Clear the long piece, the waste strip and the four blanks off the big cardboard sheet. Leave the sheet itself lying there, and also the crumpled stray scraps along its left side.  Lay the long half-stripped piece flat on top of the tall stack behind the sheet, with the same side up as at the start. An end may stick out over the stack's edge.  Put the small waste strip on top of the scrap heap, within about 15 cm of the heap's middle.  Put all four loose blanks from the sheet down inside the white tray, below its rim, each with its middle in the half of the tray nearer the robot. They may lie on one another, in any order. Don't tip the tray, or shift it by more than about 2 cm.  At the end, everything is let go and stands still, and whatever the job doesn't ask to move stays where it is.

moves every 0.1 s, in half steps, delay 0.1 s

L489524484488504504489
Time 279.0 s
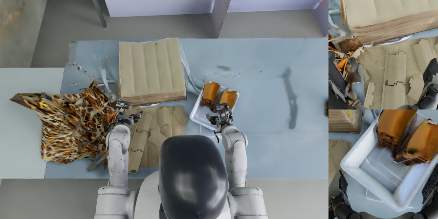C570 R575781353485558580598500519121e590776229 L454777352506557582599503490121e447772228

L478546467477506506489
L461574448465508512472
L455592434456512513478
L450602429452512514467
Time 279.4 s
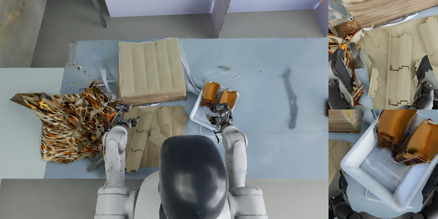C570 R575781353485558580598500519121e590776229 L450789343507572569598506483097e442771228

L451600433454512516477e435482500
L455604436454512516467e431478509
L457612438452514516477
L470594454460512513481
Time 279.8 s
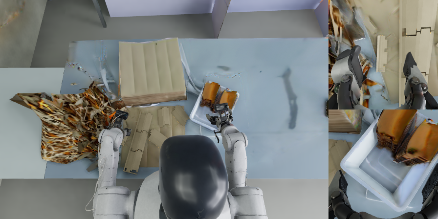C570 R575781353485558580598500519121e590776229 L440810328503592539596508472056e431768228

L478576467469510509492e458482529
L487552482485506505500e454480514
L486538488494502503500
L495518493
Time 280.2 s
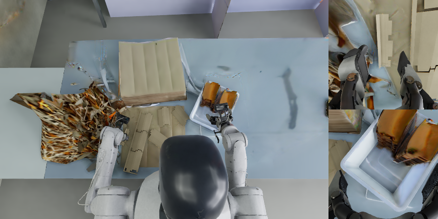C570 R575781353485558580598500519121e590776229 L436824322500597522593508465043e424765232

L499508494
hold
hold
L500506500
L500512502
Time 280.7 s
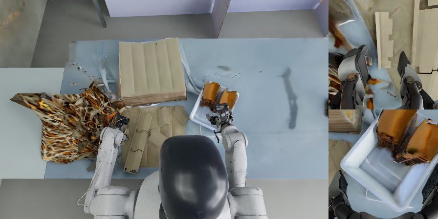C570 R575781353485558580598500519121e590776229 L436826321500598522593508465043e423765231

L500510500
L502510502e470484505
L503512504e465482508
L496508501
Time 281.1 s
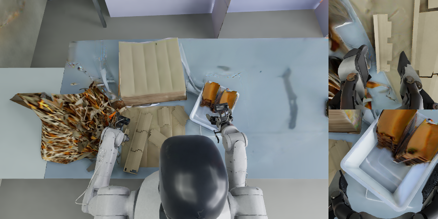C570 R575781353485558580598500519121e590776229 L436828321501598522594507466043e421764232

L500508500
L500512500
L500514500e479486506
L500510500e475484506
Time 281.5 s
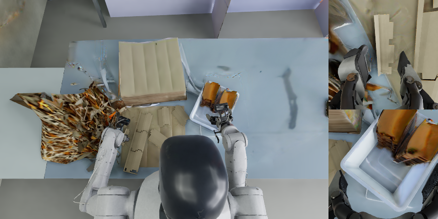C570 R575781353485558580598500519121e590776229 L436830321500598522594507465043e419762232

L496506501
L498504500
L500504500
L500506500e483488507
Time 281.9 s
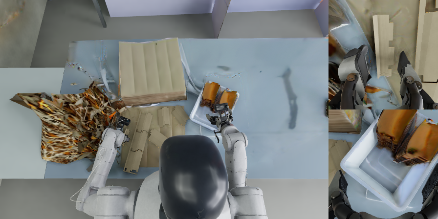C570 R575781353485558580598500519121e590776229 L436832321500598522593508465043e416760233

L500506500e479486507
L496504501
L500504502
L500506500
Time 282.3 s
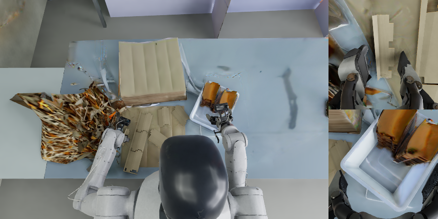C570 R575781353485558580598500519121e590776229 L436833321500598522593508465043e414759234

L500506500
L500500500
hold
hold
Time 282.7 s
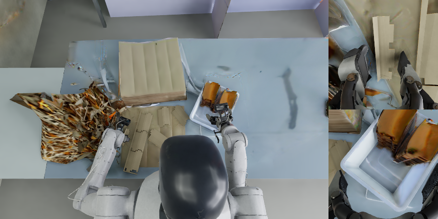C570 R575781353485558580598500519121e590776229 L436833321500598522593508465043e414759234

hold
L500500500500500500476
L500500500500500500476
L500500500500500500485
L500500500500500500493
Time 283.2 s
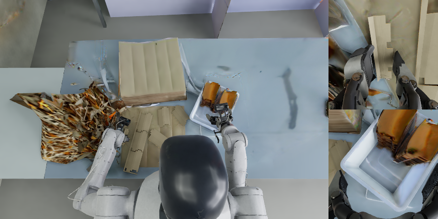C570 R575781353485558580598500519121e590776229 L436833321500598522593508465027e414759234

L500500500500500500493
L500500500500500500493
L500488500
L500476500
L501448504
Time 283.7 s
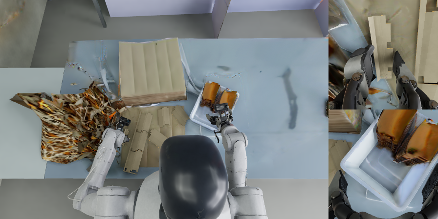C570 R575781353485558580598500519121e590776229 L436833321500598521593508465027e414759234

L498428502e462470506
L497450507e469474507
L497482505
hold
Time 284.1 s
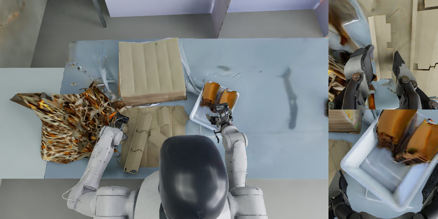C570 R575781353485558580598500519121e590776229 L435822321500598522593508465027e409755235

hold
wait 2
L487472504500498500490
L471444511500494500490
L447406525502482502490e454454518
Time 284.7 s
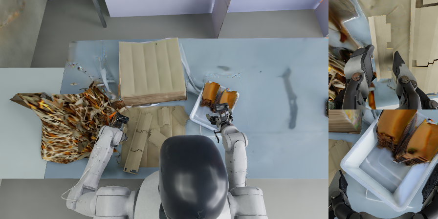C570 R575781353485558580598500519121e590776229 L434819321500598521594507466027e407753236

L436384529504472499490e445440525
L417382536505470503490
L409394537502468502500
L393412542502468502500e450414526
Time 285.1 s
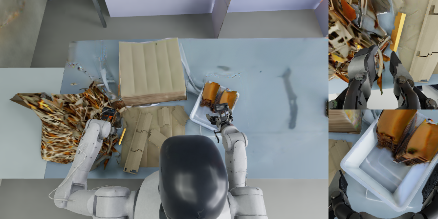C570 R575781353485558580598500519121e590776229 L422798326497598520599506485017e399743240

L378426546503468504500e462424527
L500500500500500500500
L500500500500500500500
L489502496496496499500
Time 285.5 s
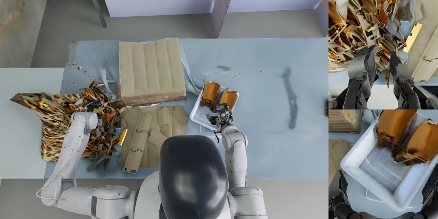C570 R575781353485558580598500519121e590776229 L410789330494598520600507497017e392731243

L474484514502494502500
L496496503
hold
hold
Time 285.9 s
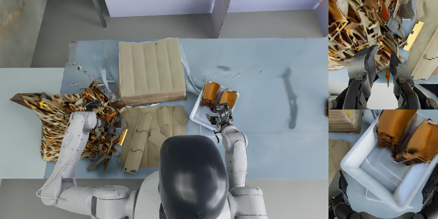C570 R575781353485558580598500519121e590776229 L408788331493598520600507500017e392731243

hold
L517522495498506498529
L537544490495514497529
L562576480491522495513e505508505
L575594476489528496500e508512513
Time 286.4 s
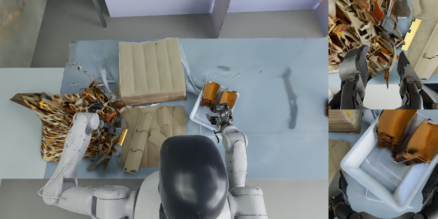C570 R575781353485558580598500519121e590776229 L413794330496598518600505493043e393734244

L572604472487530496494
L571606478489528496495
L558592482491522495500
L544576487493518495500e516518522
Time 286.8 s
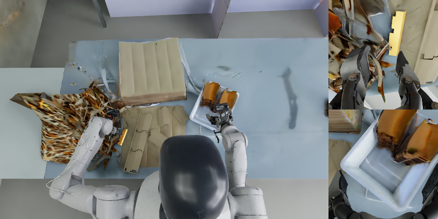C570 R575781353485558580598500519121e590776229 L426815325502599511596501472037e397739247

L525550494496510499500e507502519
L513534496
L506516501
L504506499
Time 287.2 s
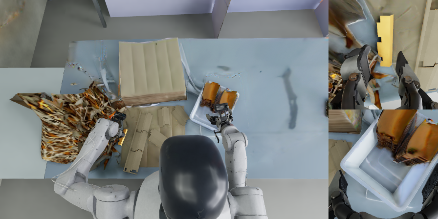C570 R575781353485558580598500519121e590776229 L431824323504600508594499466037e399741249

hold
hold
L502506500
L502512498
L501514496
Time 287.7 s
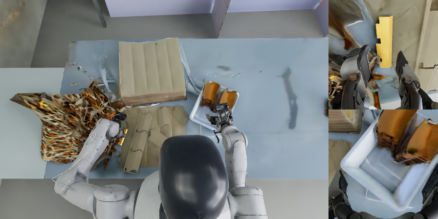C570 R575781353485558580598500519121e590776229 L432825323504600508594499466037e399742249

L501516496
L502516498e497492505
L501516496e495490505
L500500500500500500500
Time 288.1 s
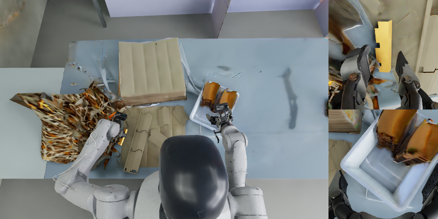C570 R575781353485558580598500519121e590776229 L432827324505599510594499466037e399742250

L500500500
hold
hold
L502502498500500500482
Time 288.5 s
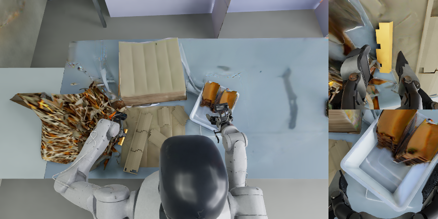C570 R575781353485558580598500519121e590776229 L432827325505599510594499466037e399741250

L502502498500500500482
L500502498500500500489
hold
hold
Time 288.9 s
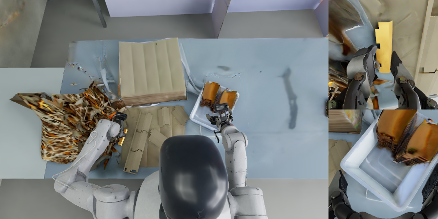C570 R575781353485558580598500519121e590776229 L432827324505599510594499466019e399741250

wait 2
L500486500
L500474500
L498448502
L498428502
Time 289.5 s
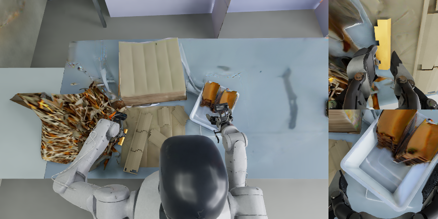C570 R575781353485558580598500519121e590776229 L433824323505599509594499466019e398740250

L497448509
L499482506
hold
hold
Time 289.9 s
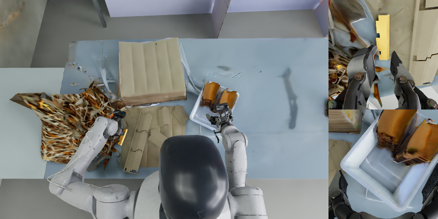C570 R575781353485558580598500519121e590776229 L432816324505599510594499466019e396737250

L503514506
L506528509
L512548514500500502500
L515560518503500504500
L516554514
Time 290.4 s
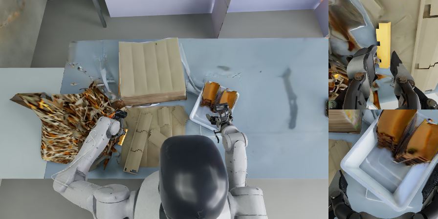C570 R575781353485558580598500519121e590776229 L434823327503599511594501467019e399740252

L510540511e513510520
L504518510e505500515
L501504504
hold
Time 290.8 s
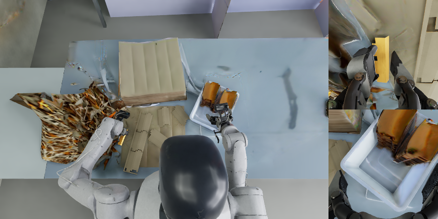C570 R575781353485558580598500519121e590776229 L435830328503599511594501466019e402743254

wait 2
L502506500
L502514500
L502516500
L500512498498498502500
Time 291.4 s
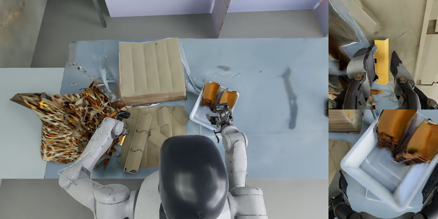C570 R575781353485558580598500519121e590776229 L436831329503599511594501467019e402743255

L500510498
L500506500
L510504496
L519502495
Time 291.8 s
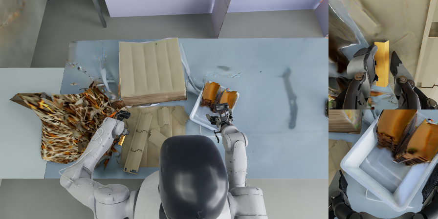C570 R575781353485558580598500519121e590776229 L436832329502599511595502468019e403744255

L527502492
L525504492
L521504491
L513504492e497492505
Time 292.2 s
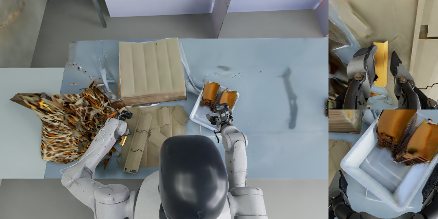C570 R575781353485558580598500519121e590776229 L439832328502599511595502468019e404745256

L513504492e497492507
L513504492
L517504491
L517504491
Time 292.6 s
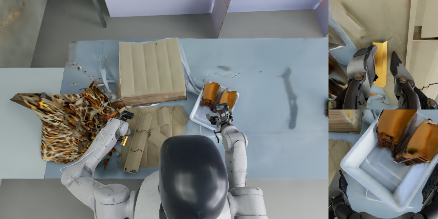C570 R575781353485558580598500519121e590776229 L441832328502599511595502468019e404744257

L513504492
L507504493
L505504493
L505504493
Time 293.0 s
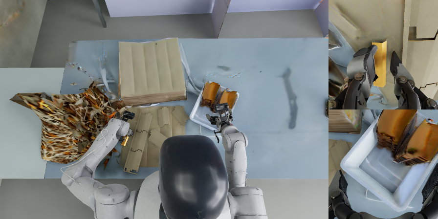C570 R575781353485558580598500519121e590776229 L443832328502599511595502468019e404744257

L500500500500500500500
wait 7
L500492500
L500482500
L492476503500500502511
L487472508503500504511
L485476509503500504511
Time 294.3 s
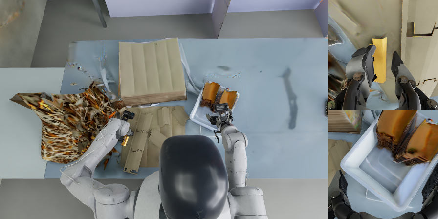C570 R575781353485558580598500519121e590776229 L442829327501599511595502468025e403743257

L485482509503500504506
L489490506
L493494505e495488507
L495496505e495490507
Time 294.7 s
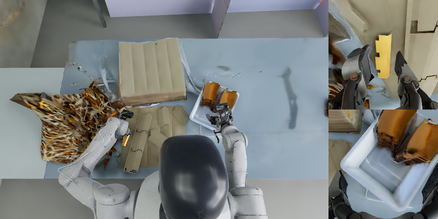C570 R575781353485558580598500519121e590776229 L441827328500599511595504468034e402742257

L497498505
L498498502
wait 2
L498504502500502500500
L498510502
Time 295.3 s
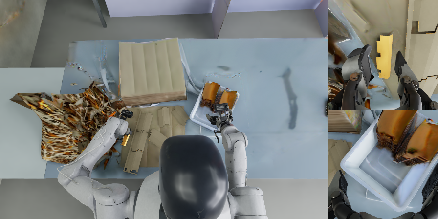C570 R575781353485558580598500519121e590776229 L440827328499599512594504467034e402741257

L500510502
L504510499498502500500
L504512499
L502510500
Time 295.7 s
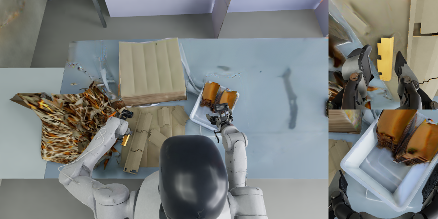C570 R575781353485558580598500519121e590776229 L440828329499599511594504467034e402742258

L502510500
L502514500e499494506
L502514498e499494508
L498510498
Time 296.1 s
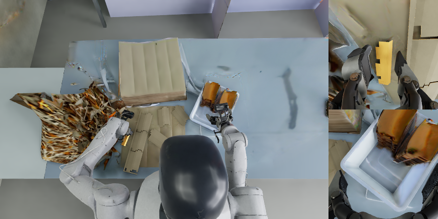C570 R575781353485558580598500519121e590776229 L441831329500599511594504466034e403742259

L498508500
L500508500
L502506500
L502506500
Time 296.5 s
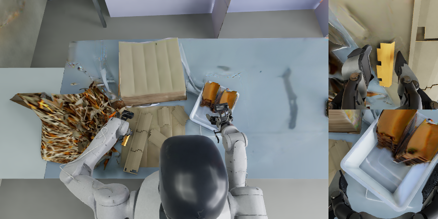C570 R575781353485558580598500519121e590776229 L440832329499599511594504467034e403742259

L502506498
L502508498
L502508498
L502508498
